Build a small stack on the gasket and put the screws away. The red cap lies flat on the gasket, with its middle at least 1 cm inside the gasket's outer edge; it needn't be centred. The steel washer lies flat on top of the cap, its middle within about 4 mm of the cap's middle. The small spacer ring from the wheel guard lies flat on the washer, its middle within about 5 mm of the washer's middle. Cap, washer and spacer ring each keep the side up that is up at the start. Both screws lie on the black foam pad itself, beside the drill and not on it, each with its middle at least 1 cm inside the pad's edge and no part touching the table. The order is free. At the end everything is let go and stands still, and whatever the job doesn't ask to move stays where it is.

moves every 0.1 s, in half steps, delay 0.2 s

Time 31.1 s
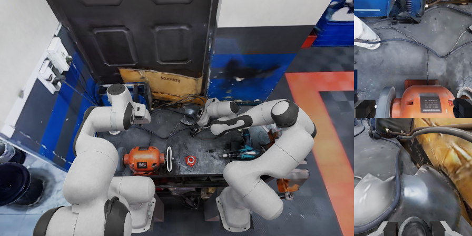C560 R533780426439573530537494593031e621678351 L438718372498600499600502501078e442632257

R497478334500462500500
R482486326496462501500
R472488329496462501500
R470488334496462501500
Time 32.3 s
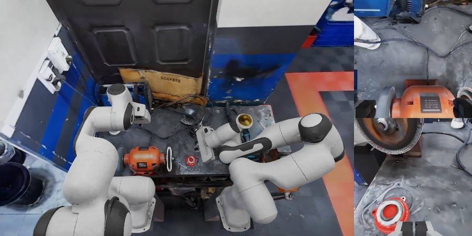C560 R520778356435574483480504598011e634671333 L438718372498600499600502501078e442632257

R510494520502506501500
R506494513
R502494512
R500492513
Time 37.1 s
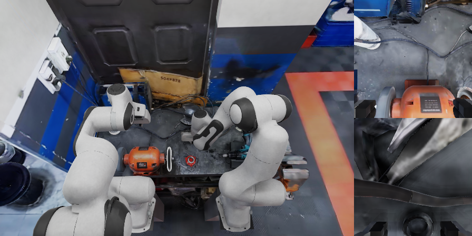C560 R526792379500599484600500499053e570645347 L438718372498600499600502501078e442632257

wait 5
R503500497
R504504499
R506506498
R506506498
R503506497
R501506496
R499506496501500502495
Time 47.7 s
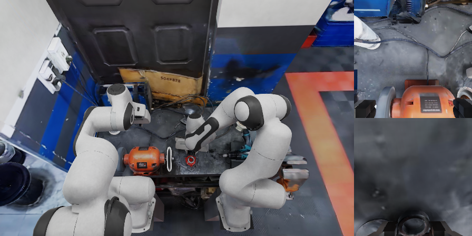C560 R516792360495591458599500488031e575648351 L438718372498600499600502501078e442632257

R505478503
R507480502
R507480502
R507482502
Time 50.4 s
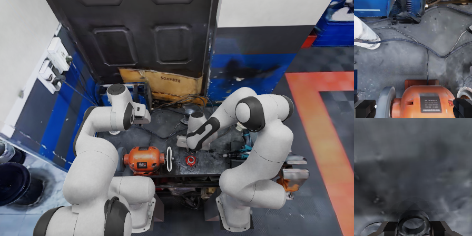C560 R518791364494593463599501486031e575646349 L438718372498600499600502501078e442632257

R500508500506496498500
R500506500506498498516
R500506500506498498516
R501506502506498498514
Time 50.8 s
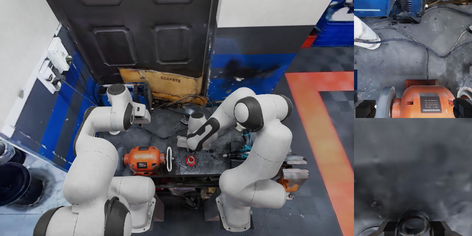C560 R519792364494593464599501486033e574646349 L438718372498600499600502501078e442632257

R500506500
R499504498
hold
R500502500506504498500
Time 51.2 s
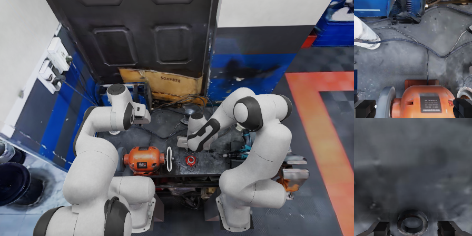C560 R519792364495594466599501488047e573647349 L438718372498600499600502501078e442632257

R501502502512508498500
R501500504522512495500
R502498501527514494500
R505492503527514492500
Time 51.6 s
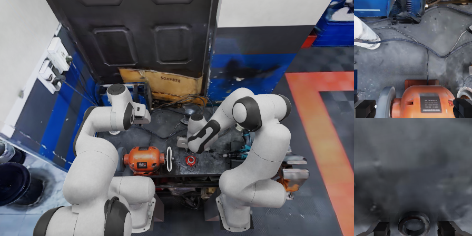C560 R518793364494595471599501484047e571646349 L438718372498600499600502501078e442632257

R504492501523512493500
R506490500515506493500
R506490500509504495500
R507490502
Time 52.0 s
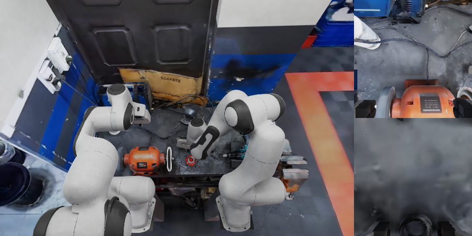C560 R518794364495598483597501478047e565645347 L438718372498600499600502501078e442632257

R508490506
R510490505
R508490506
R507490504
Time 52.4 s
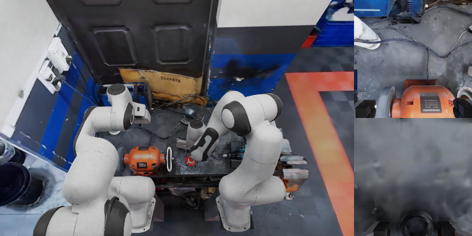C560 R518794364496599484597501477047e563644346 L438718372498600499600502501078e442632257

R505492503
R504494501
hold
hold
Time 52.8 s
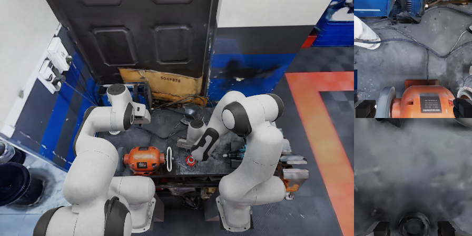C560 R519792365496599485597500477047e563643345 L438718372498600499600502501078e442632257

hold
hold
hold
hold
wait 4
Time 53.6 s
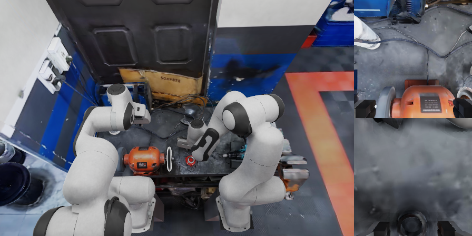C560 R519792365497599485597500477047e563642344 L438718372498600499600502501078e442632257

R496506501
R496508501
R494510502
R494512502
R494514502
R494514502
R492514502498498501494
R492514502499498502494
R492514502
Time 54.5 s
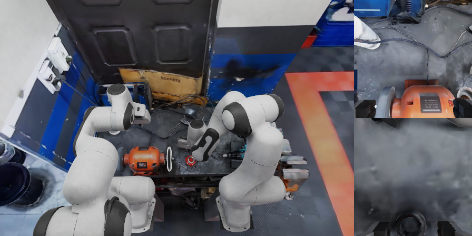C560 R519792364497599485597499477041e562643344 L438718372498600499600502501078e442632257

R492512502
R493512504
R493508504
R495504504
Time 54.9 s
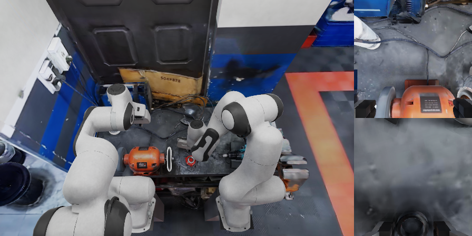C560 R519793364497599484597499477039e562643345 L438718372498600499600502501078e442632257

R497502503
R497502503
R497502503
R497502503
R497502503
R497502503501502502494
R497502503501502502494
R497502503501502502489
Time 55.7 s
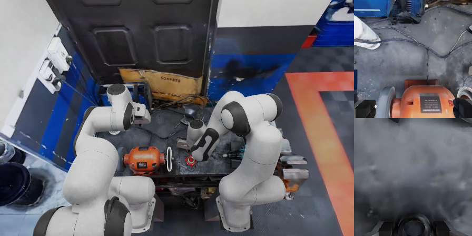C560 R519794364497599484597500478038e562644345 L438718372498600499600502501078e442632257

R500502500500502500489
R499502498500500500494
R499502498500500500494
R499500498500500500494
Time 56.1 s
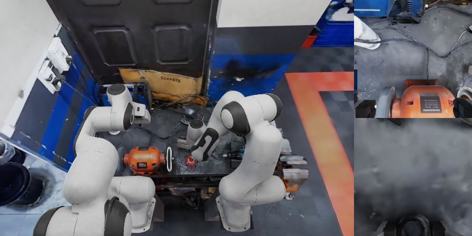C560 R518794365496599485597500477032e562644346 L438718372498600499600502501078e442632257

R499496498500500500504
R499494498
R499490498
R499488498
R499486498
R499486498
R499486498
R499486498
R499486498
R499486498
R499486498
R499486498
R499486498
R499486498
R499486498
R499486498
R499486498
R499486498
R499482498
R499480498
R499474498
R503470497
R508468498
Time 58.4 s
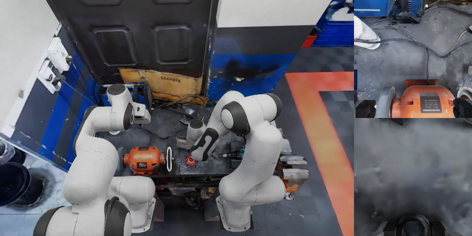C560 R518793365496599485597501477032e562644346 L438718372498600499600502501078e442632257

R512466498
R514466498
R516466497
R518468497
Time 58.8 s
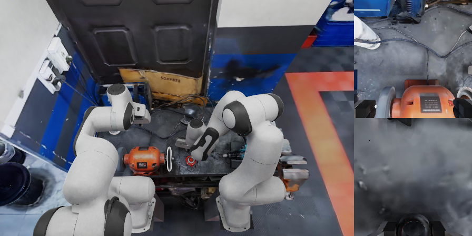C560 R516792365494599485597502477032e564644346 L438718372498600499600502501078e442632257

R518470497
R520472496500498494500
R519472494500498494500
R518474497
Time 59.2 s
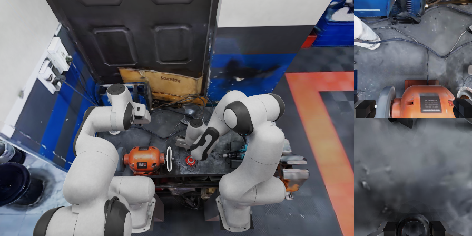C560 R516792365494599484597502476032e564643345 L438718372498600499600502501078e442632257

R516478497
R512484498
R508490500
R502496501
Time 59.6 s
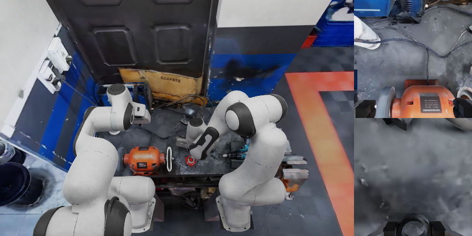C560 R518789364496599484597500477032e565641342 L438718372498600499600502501078e442632257

hold
R495504504
R494506502
R494506502
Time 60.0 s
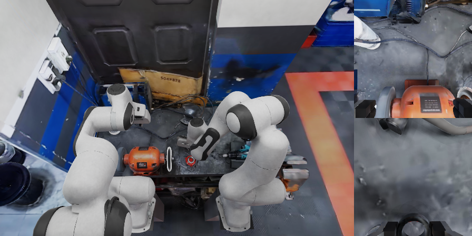C560 R519788364497599485597499477032e565639340 L438718372498600499600502501078e442632257

R494506502
R494506502
R494506502
R494506502
R494506502
R493496498499504502500
R494488494499506502500
R490466476499516502500
R491448459500524500500
R498454438501528498500
R508466424504530493500
